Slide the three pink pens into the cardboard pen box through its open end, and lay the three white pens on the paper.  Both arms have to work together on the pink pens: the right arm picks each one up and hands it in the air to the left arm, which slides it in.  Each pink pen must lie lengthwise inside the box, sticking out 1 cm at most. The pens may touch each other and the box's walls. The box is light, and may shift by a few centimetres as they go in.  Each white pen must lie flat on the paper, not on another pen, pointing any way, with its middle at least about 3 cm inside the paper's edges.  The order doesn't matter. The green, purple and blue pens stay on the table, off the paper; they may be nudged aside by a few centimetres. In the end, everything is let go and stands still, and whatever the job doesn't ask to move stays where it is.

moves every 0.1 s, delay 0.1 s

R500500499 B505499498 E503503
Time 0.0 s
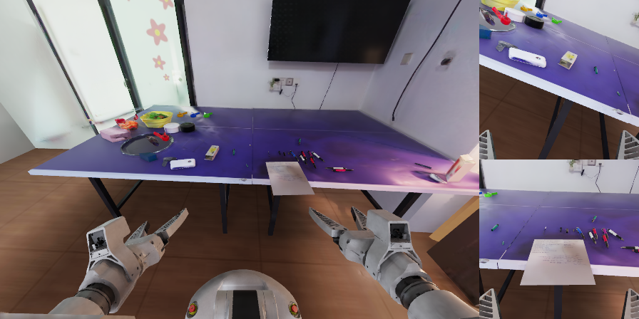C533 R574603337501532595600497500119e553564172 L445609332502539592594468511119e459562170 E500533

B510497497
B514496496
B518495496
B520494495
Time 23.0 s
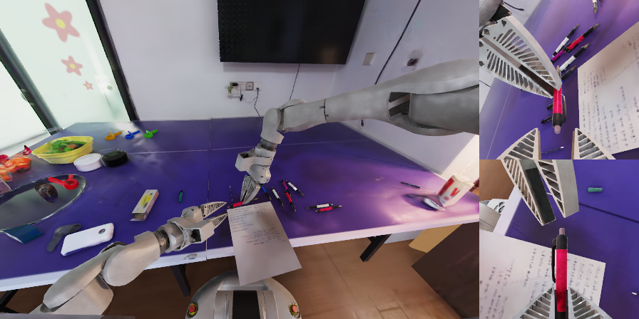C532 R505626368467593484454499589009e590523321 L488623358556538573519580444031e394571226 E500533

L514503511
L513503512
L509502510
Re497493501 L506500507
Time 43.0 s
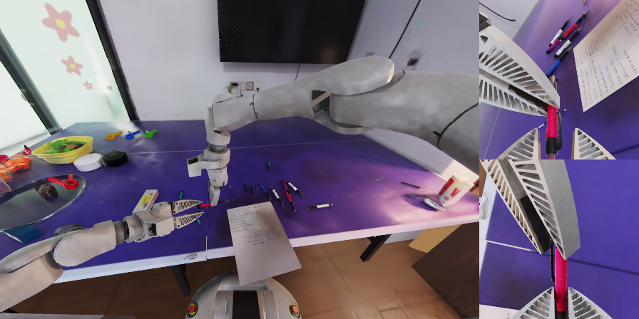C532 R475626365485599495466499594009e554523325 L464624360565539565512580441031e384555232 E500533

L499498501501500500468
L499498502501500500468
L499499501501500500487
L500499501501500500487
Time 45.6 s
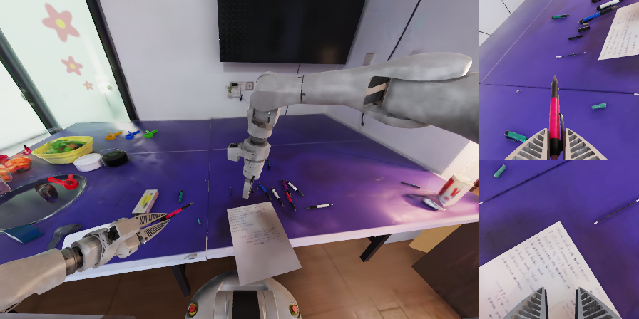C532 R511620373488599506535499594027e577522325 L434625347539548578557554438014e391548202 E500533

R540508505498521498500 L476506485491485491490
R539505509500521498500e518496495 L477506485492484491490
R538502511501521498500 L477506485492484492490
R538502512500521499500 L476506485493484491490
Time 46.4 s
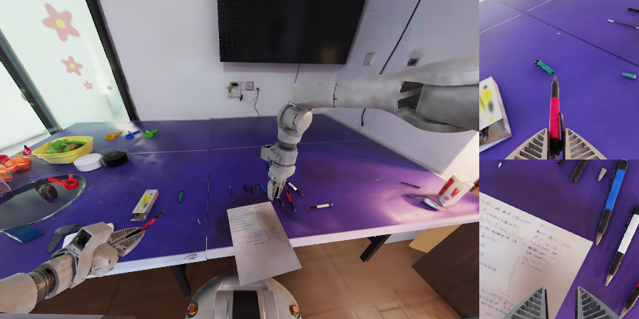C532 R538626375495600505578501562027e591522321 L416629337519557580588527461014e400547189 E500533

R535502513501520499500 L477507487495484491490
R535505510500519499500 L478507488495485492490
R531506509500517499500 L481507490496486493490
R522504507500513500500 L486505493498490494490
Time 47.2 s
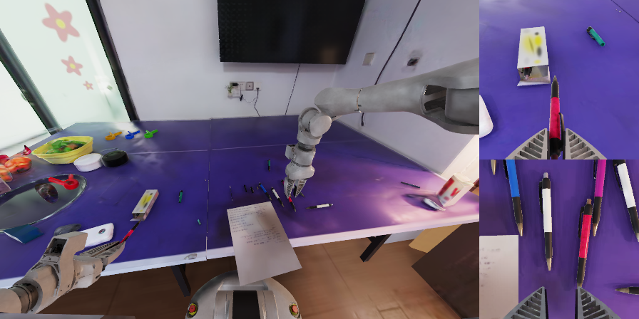C532 R560630381499600506598500521027e600520316 L401635328502564577600506493014e410552183 E500533

R510502503500505500500 L494502497499495497490
R508502501500504500500 L495501497499496498490
R507502500500504500500 L497501498499497498490
R506502500500503500500 L498500498
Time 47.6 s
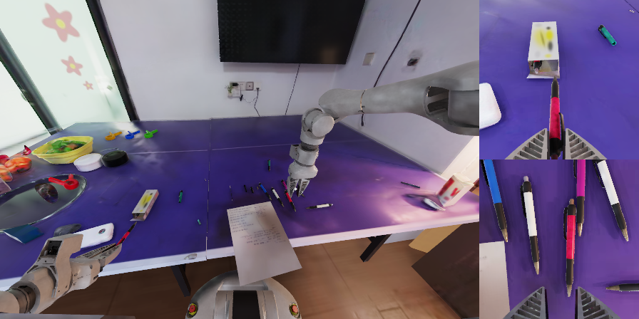C532 R564631382500600507599499513027e602520316 L398636327499565576600503499014e411554183 E500533

R507502501500503500500 L498500498500498498490
R507502501499503500500 L497501498500497498490
R506502500499503500500e499496500 L498500498499497498490
R503502499e500496500 L499500499
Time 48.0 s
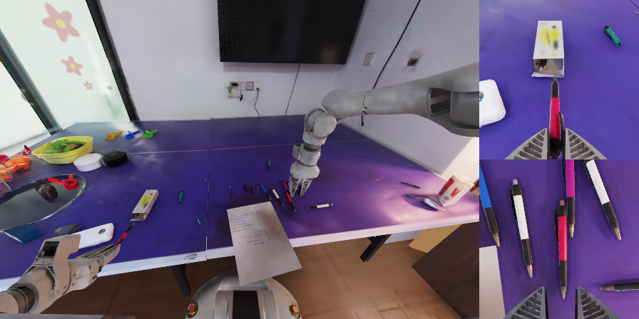C532 R566632382500600506600500509027e602521315 L397637327498565576600501502014e412555182 E500533

R499497502
R499498502
R499498501
R499498501
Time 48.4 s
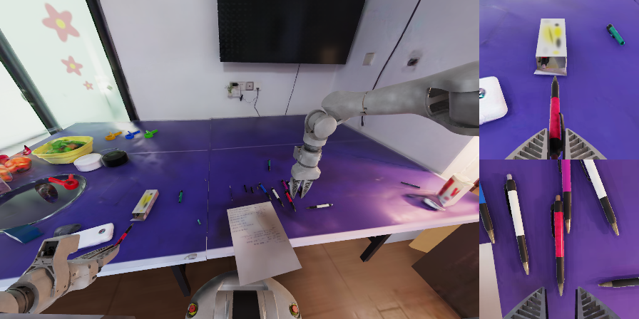C532 R567632382500600505600499508027e602520315 L397637326498566575600500503014e412555183 E500533

R499498501
R499498501
R499498501
R500498501
hold
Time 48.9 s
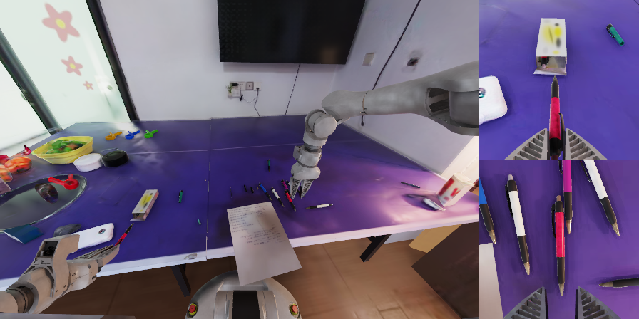C532 R566632382500600506600500508027e602520316 L397637326498566575600500503013e412555183 E500533

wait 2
R499505504 L500501503
R499510508500499500500 L501503507501500500490
R498521513500497499500 L501507514502501500490
R498528517500497499500 L499509520
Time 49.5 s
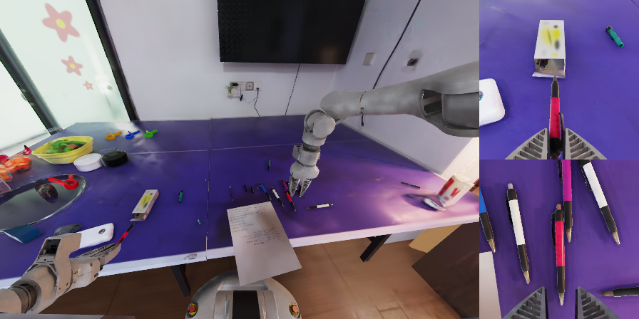C532 R566634386500600507600500509027e599522317 L397637328498565576600499503013e412557184 E500533

R497532514499497500500 L498508526502500501490
R497532510 L498508528
R497527502 L498508529
R498522498 L498507531502500501490
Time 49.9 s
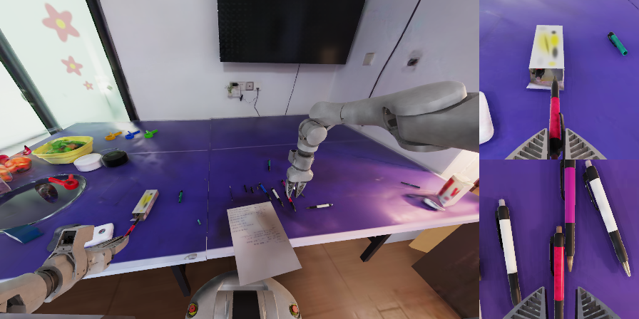C532 R566644392500600507599499512027e590531321 L398640338499563577600499503013e409564191 E500533

R500515498 L498508532505500501490
R500511498 L497508531508500501490
R500508498 L497508531508500501490
R500506499 L499508531508500501490
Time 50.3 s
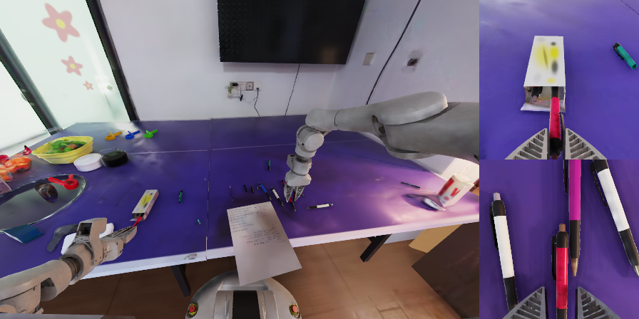C532 R565649392500600506599500512027e587535321 L397644350498558582600500503013e408571199 E500533

R501503499500500499473 L499505528506500501490
R501502499500499499473 L499503524505500501490
R500502498499499500492 L499502517503501501490
R500502498499500500492 L500501510
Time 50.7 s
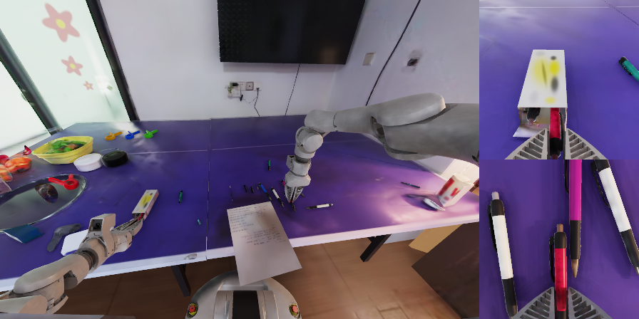C532 R565650392500600507599499513009e586535321 L397646360497551586600500503013e408576205 E500533

R501496498499500500492e502491501 L501501505
R501491497e505486501 L501502501
R500477501 L501503499500500500514
R499469502 L501503499500500500510
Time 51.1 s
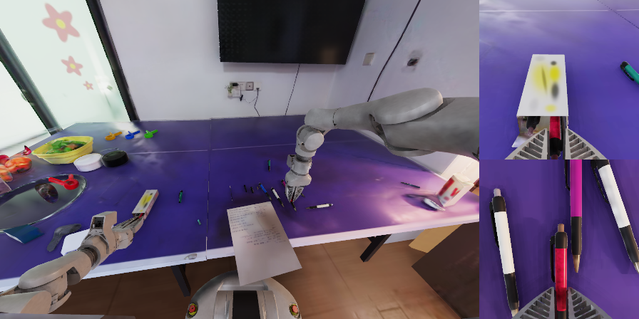C532 R565647391500600505599500513009e586532322 L397646362497550586600500503014e408577207 E500533

R503474501 L501503498500501500508
R502481500 L501502498
R501490499 L501501491
R501497499 L501501485499500501500
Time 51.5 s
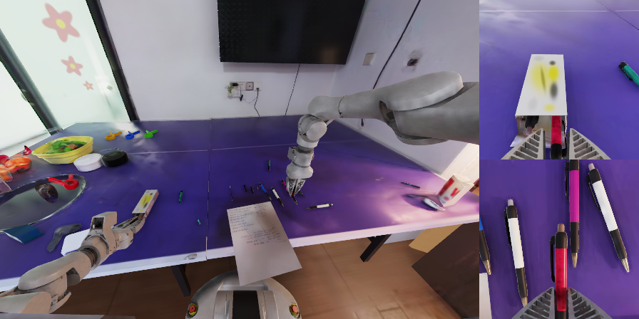C532 R565639392500600506599500513009e588527322 L397646362498550587600499503022e408577207 E500533

L501499480
L500499479498500501500
L500500482
L501501485
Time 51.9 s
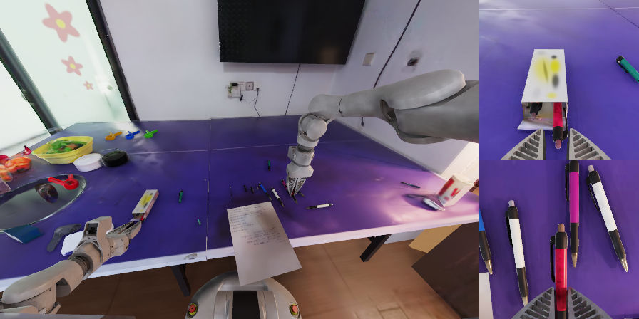C532 R565638392500600506599500513009e588526322 L397645355497551586600501503022e409574201 E500533

Re501493500 L501501486
Re501493500 L502500488
R497497504 L502500493
R497498503 L501500497499509514478
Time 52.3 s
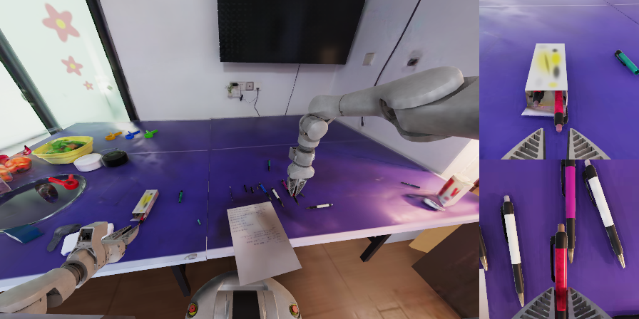C532 R566638391500600505599499513009e588525322 L397645351497552585600501503022e409571198 E500533

R499499502 L501500499498518528478
L505501499498526538495
L504503498497530544500
L505505497497530546500
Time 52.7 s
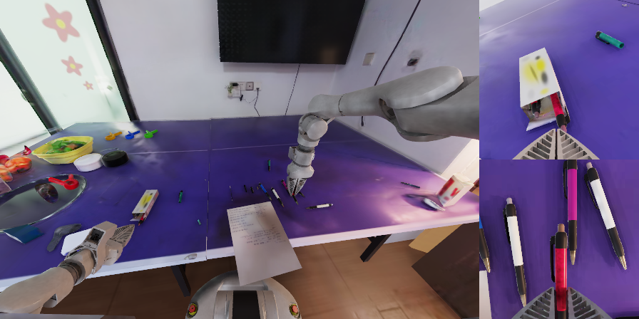C532 R566638391500600505599499513009e588525322 L396643351496552586592534483000e402565199 E500533

Re501494500 L504504497497530547500
Re501493500 L505505496497528543500
R497498503 L505506496497526539500
R498499501 L504506496497520530500
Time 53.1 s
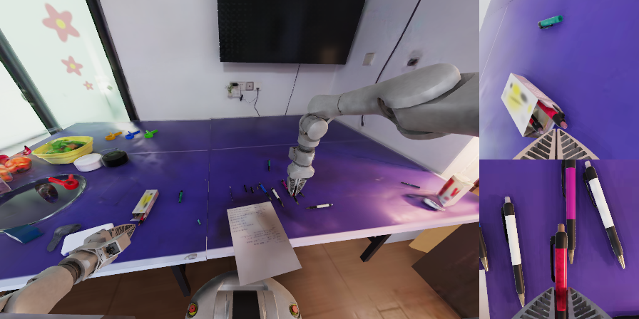C532 R566638391500600505599499513009e588524322 L396643351497552586532582452000e389551208 E500533

L502506496497514522500
L501508496498507511500
L501510497499503503500
L500509498
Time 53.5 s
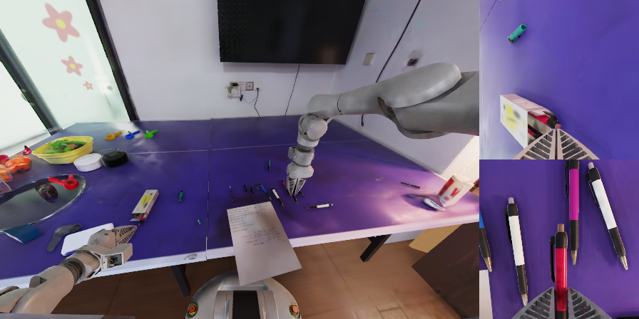C532 R565638391500600505599500513009e588523322 L397644351498553585502585447000e385545214 E500533

L501507500
L501507500
L501507500
Re500494500 L502505500
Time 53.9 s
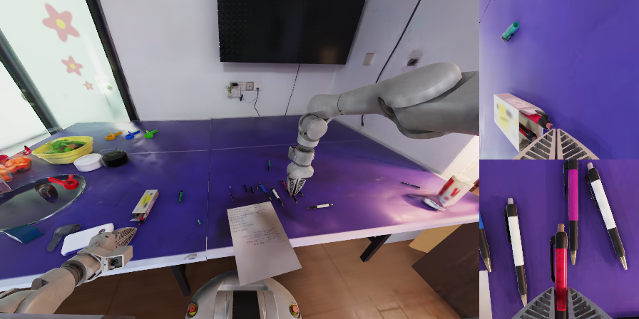C532 R565638392500600506599499513009e588523322 L396647351498553585502585447000e385546215 E500533

Re500494500 L502502500
R496498502 L501502499
R497499501 L501502499
R498500500 L501502499
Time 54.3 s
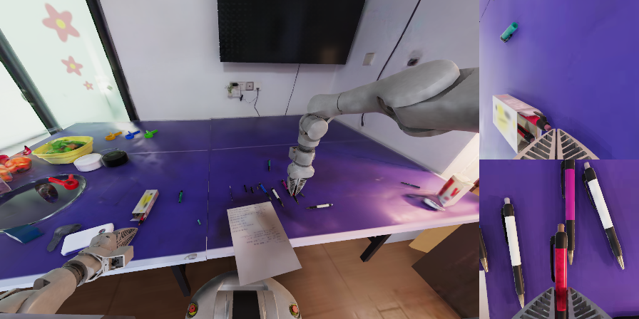C532 R566638391500600506599499513009e588522322 L397647351498553585502585447000e385546215 E500533

L501502499
L501502498
L500502498
L500502498
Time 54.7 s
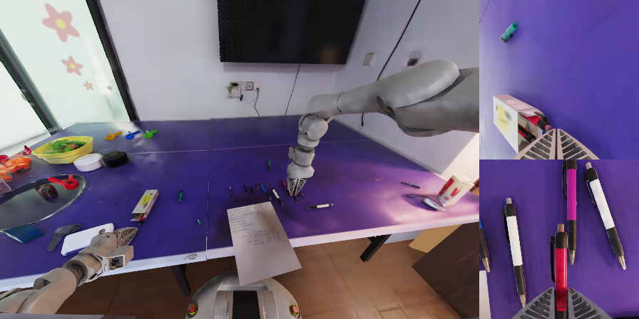C532 R566638391500600506599499513009e588522322 L397647351498553585502585447000e385546215 E500533

L501502499
L501502499
L500502498
L500502498
L501502501
L501502503
L501502507
L501503509
L500502510
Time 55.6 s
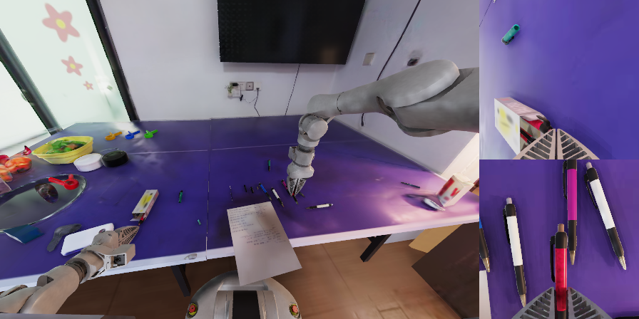C532 R566638391500600506599499513009e588522322 L398647354498553585501585447000e384547217 E500533

L498502511
R497499499501498500492 L498503510
R494498499501496500492 L498502510
R489494497501491500492e497488501 L498502510
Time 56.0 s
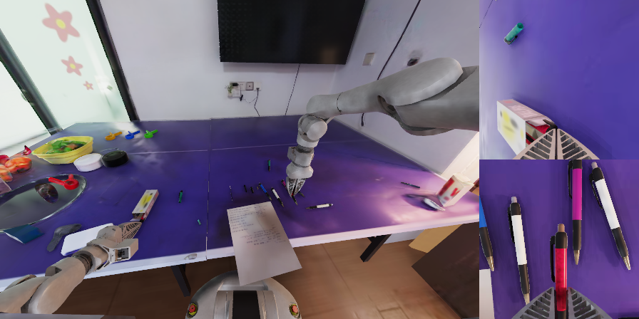C532 R564638391500600506599499515009e588521322 L398647358498552585501585448000e384549220 E500533

R483492495501488500492 L498502510
R479491495501486500492 L498502511
R479491495501485500492 L498502510
R477491494501484500492 L498501510
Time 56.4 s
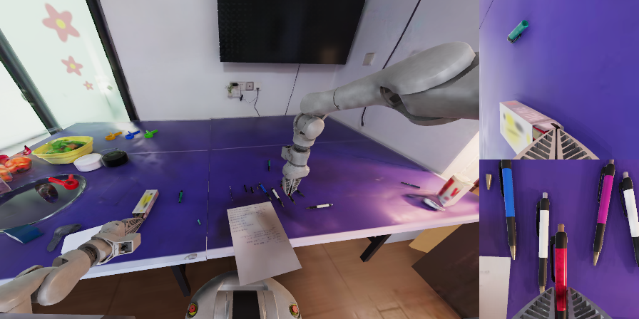C532 R558635389499600507595499531009e587516322 L397646363498552585501585448000e383550224 E500533

R477492494501485500492 L498501510
R477492494500485501492 L498502508
R477493493500485501492 L498502506
R477493493501485500492 L498503502
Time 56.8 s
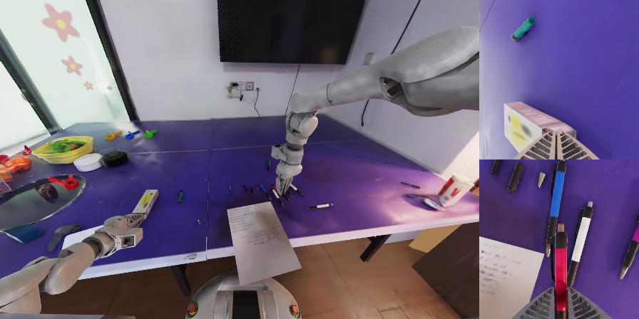C532 R549632387496600507586499551009e585512322 L397646367498552585501585448000e383551226 E500533

R478493493501484500492 L499503499
R477493494501484501492 L500503492
R477494493501485501492 L500501488
R477495493501485501492 L502497479
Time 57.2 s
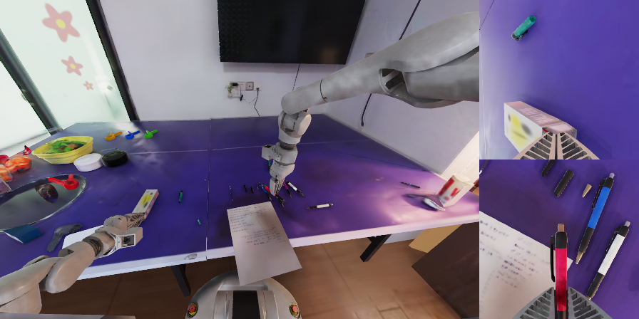C532 R540630384494600507572499569009e583509323 L397646366498553585501585447000e383550226 E500533

R478495494500485500492 L504494471
R477495494500485500492 L513493472500501498500
R476496494501485501492 L520492478500503496500
R477496493501485501492 L528488488501505495532
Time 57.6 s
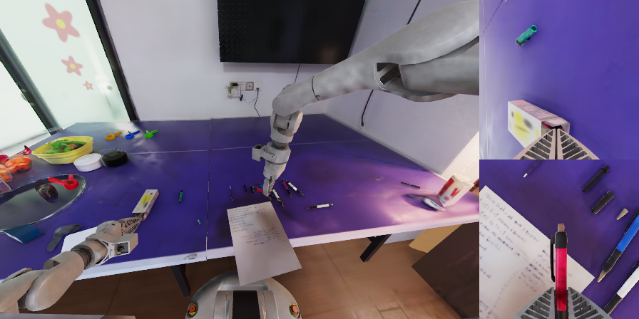C532 R531628382492599506556499583009e580506323 L399641358500552585502585448000e384547219 E500533

R478496493500484501492 L533487493501506494532
R477496493500484501492 L535485496501506493522
R477497494501485501492 L535486497501506493505
R478497494501485501492 L536488496501507493500
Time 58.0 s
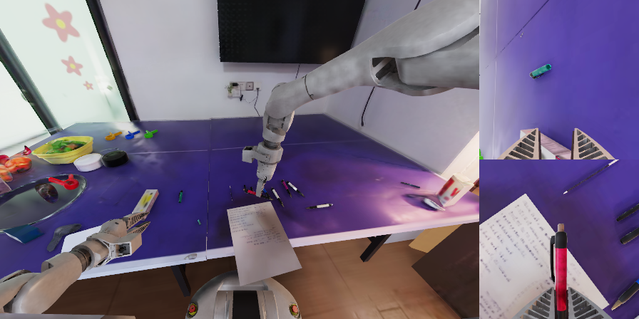C532 R522627379489599505536500593009e577504323 L411635357510550586505586450031e384544215 E500533

R479497493500485500492 L536488496501507492500
R479498493500485500492e493503502 L536488497500507492500
R479499494501485501492e494504502 L536487498500507492500
R479502491500485501492 L537489497500507492500
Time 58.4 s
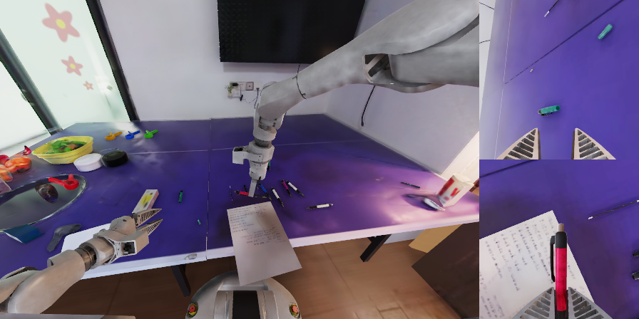C532 R512625377487599504515498599009e573503323 L425630356523547585509586450031e384543214 E500533

R479502491499485501492 L538489497500508492500
R478501492499485501492 L538490498500508492500
R479501494500485501492 L538491498499508493500
R479502493500485500492 L538493498498508493500
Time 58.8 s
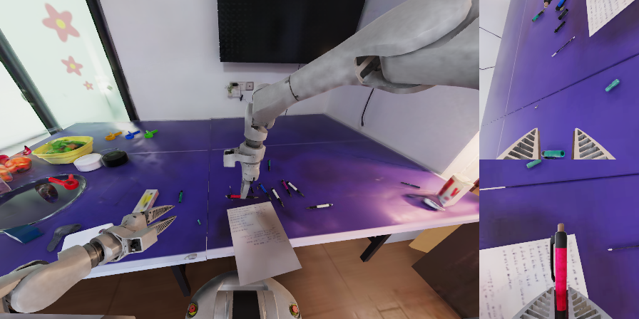C532 R503625374485599500493499600009e570503324 L440625356537543583514585450031e383543216 E500533

R479502492500485500492 L539494498498508492500
R479503493500485501492e491510502 L537495498499508492500
R482503494500487501492e493511502 L531497499499507494500
R486504494499491501492 L523497500499505496500
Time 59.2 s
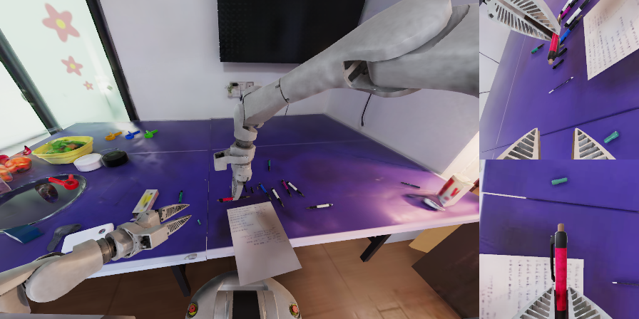C532 R495625372485599497472498596009e565505324 L454622355550540577517583446031e382545221 E500533

R489503495499493500492 L519498502499503497500
R489502496500493500492 L517501502498502498500
R490502497500494501492 L513501503499502499500
R492502497499495501492 L512500502
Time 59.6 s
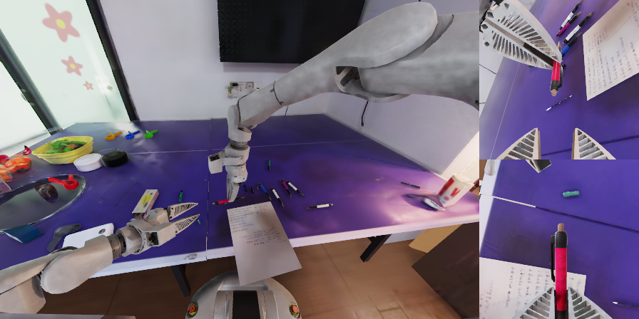C532 R491625370485599495462499593009e563507325 L462622356554539575518581445031e382546226 E500533

R494502498500496500492 L510500501499501499500
R495502498 L507500501
R496501498500498500492 L506501501
R496501499500497501492 L506502501
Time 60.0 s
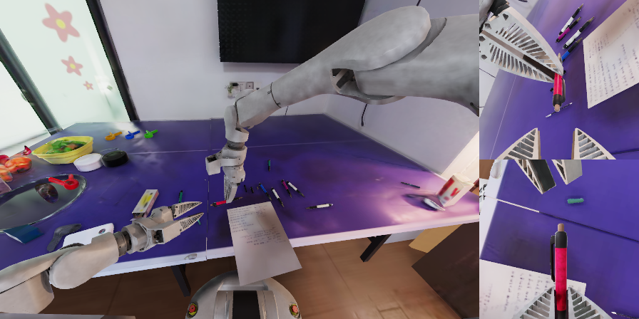C532 R489626369485599494458499591009e562508325 L464621357555538574518581444031e382547228 E500533

R495501499 L506502501
R496502499500498500492 L506502501
R497501499 L506501501
R498501499 L504501500
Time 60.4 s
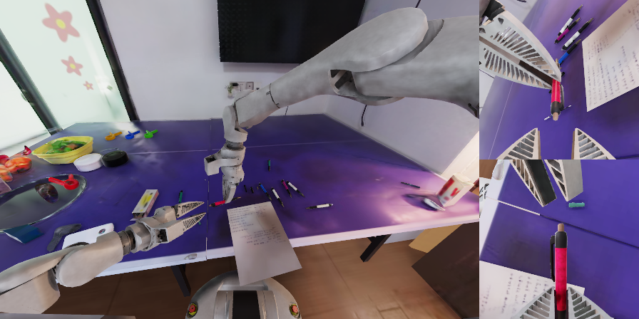C532 R487626369485599494455499589009e561508325 L467622357555539574518581444031e382547229 E500533

L502501499
hold
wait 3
L503501501
L506502502
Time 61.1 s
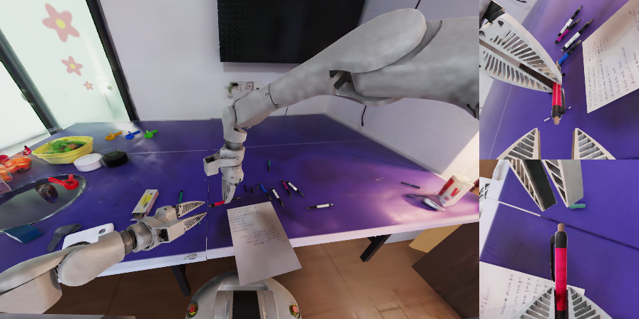C532 R487626368485599494455499589009e561508325 L467622357555539574518581444031e382548230 E500533

L511501506500501499500
L516500509
L516498513
L515498514
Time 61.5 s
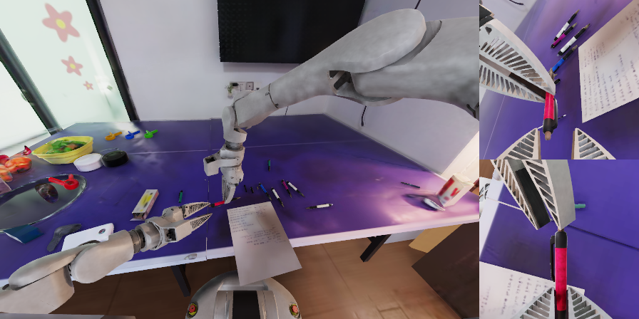C532 R487626368485599494455499589009e561508325 L473624359557539572518580442031e382550234 E500533

L511496512
L507495510
L504498505
L501499502
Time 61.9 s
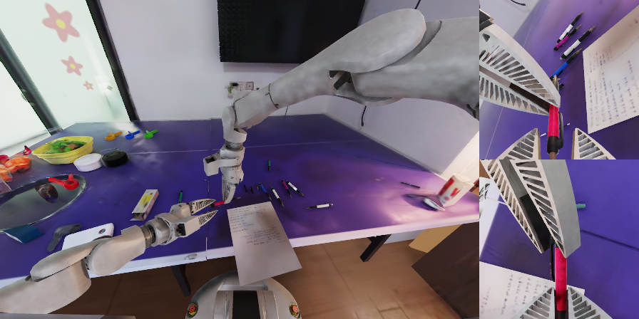C532 R487626368485599494455499589009e561508325 L477624362557539573519580443031e383553238 E500533

L500500500501500501468
L500500500501500501468
L500500500500500500487
L500500500500500500487
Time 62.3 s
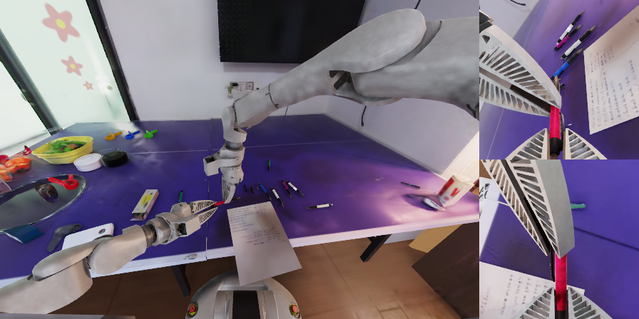C532 R487626369485599494455499589009e561508325 L477623362556538573519580444014e383553238 E500533

L500500500500500500487
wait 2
R500500500499499500520
R500500500499499500520
R500499500500500500517
hold
R503495502 L496501498
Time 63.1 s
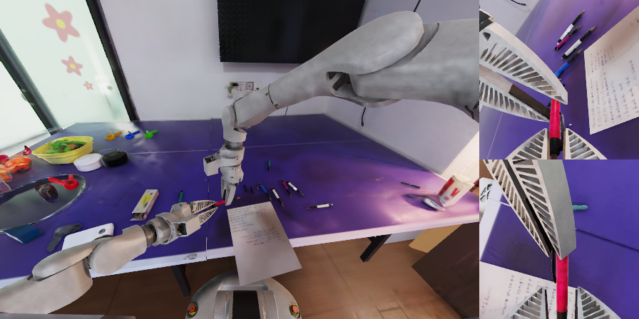C532 R487626368485599493454499589027e560509325 L477623362556538573519580444014e383553238 E500533

R505491504 L492501496
R513486507500503500500 L484503491
R520483510500506501500 L477504487498498499490
R528487513500511501500 L474506484495494496490
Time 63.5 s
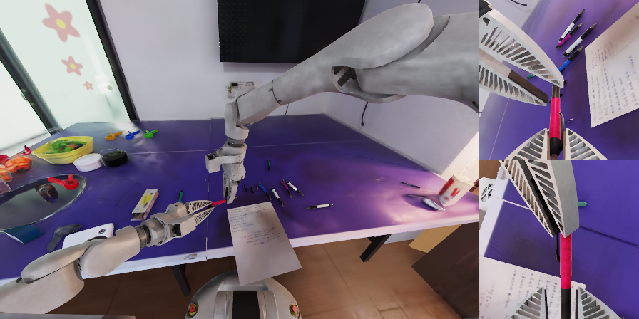C532 R489623369485599493455500589027e562507325 L474623362556538573518581444014e382552236 E500533

R533492514500515501500 L473505483492491495490
R535495514500516501500 L473504483491490494490
R536496514500517501500 L473505482490488493490
R536497514500517501500e529502496 L472505483490487492490
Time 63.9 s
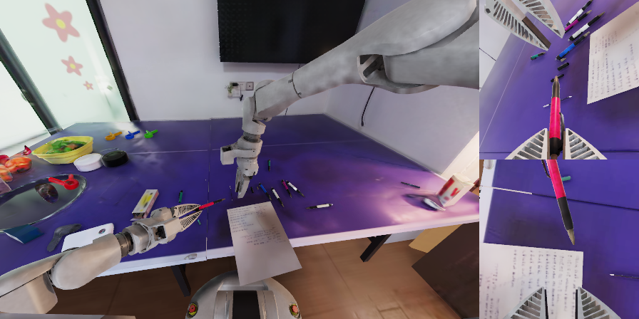C532 R502620374482598496474500596027e573503323 L462623356550541576531574440014e383548224 E500533

R536498514501517500500e529504496 L472504484491488492490
R536501512500518501500 L471504485492488493490
R536502510499518501500 L471504485492487493490
R536502512500517501500 L471505485492487492490
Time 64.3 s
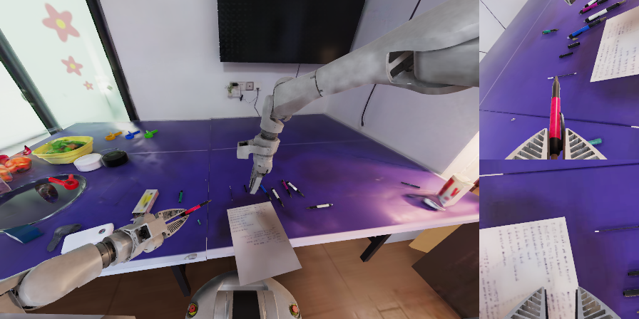C532 R516619379480598501497499600027e583504322 L450623351541545579549563439014e386546212 E500533

R536502512500517501500 L471505485492487492490
R536503511500517501500 L471506485492486492490
R536503512500517501500 L471506485493486492490
R537504511500517501500 L470506486493487492490
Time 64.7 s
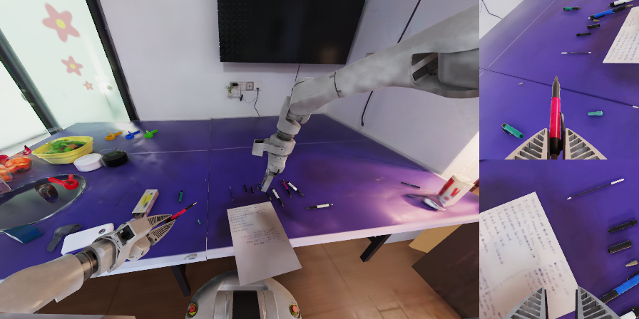C532 R529620384479598505520499598027e591506319 L439625346531550581566550444013e390545202 E500533

R537504512500517501500e522513492 L470506486493487492490
R537505511500517501500e521516492 L471506486494486492490
R538507510500518501500 L471506486494486492490
R537507510500518501500 L470506487494486492490
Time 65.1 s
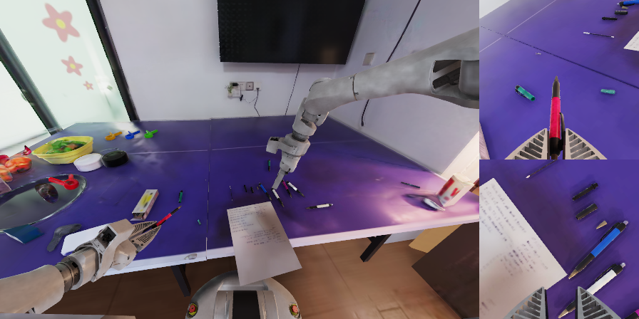C532 R541621389480597510539499592027e598509317 L429627341523554581579538452013e395545195 E500533

R535507511500517501500 L470507487494486492490
R535508510500517501500 L471508487495486491490
R535508510500517501500 L471508487496486492490
R535508510500516500500 L470508488496486492490
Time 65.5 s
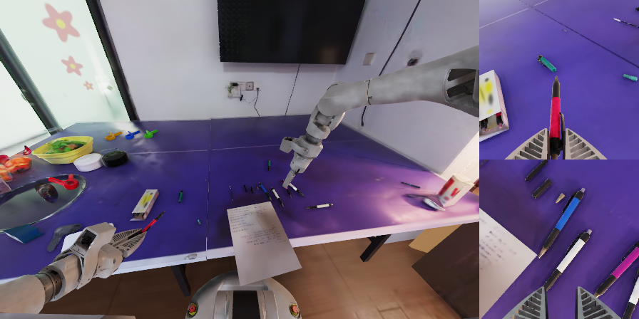C532 R557624394481597516563499578027e604513314 L416630335514558580592523468013e401546188 E500533

R535509510501516500500 L469508488496486492490
R533509509501516501500e510518494 L470508489496486493490
R530509507500514501500e508518495 L473509490496487494490
R525511502499511500500 L480507493498490495490
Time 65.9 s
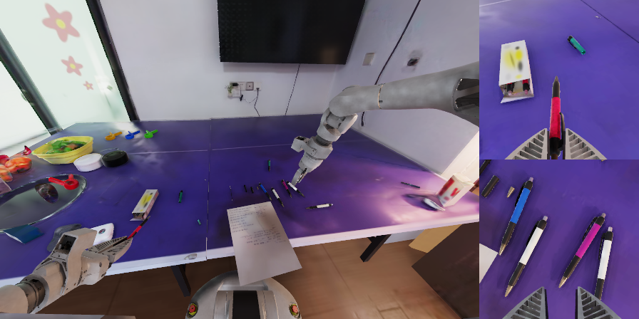C532 R570627399485596522578498563027e608518311 L406633330506562578598511484013e405548184 E500533

R519508502499509500500 L483505494499492496490
R516505503500507500500 L483505494498493496490
R514505503500506500500 L485505495498494497490
R511504502500506501500 L488504496499495498490
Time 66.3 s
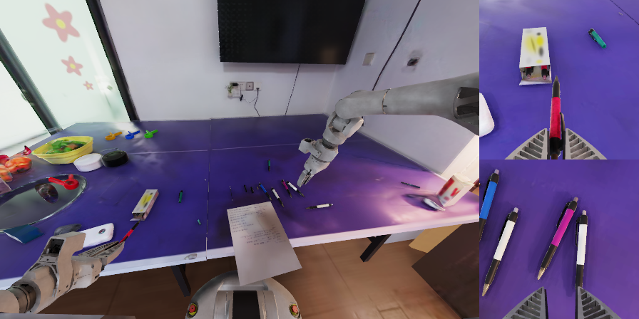C532 R576629400487596523584498554027e609521311 L401635328502563577600505493013e408550183 E500533

R509503502500505501500 L490503497499496498490
R508502501500503500500 L491502497499497499490
R506502501500503500500 L492502498499497499490
R506502501500503500500 L493503498500497499490
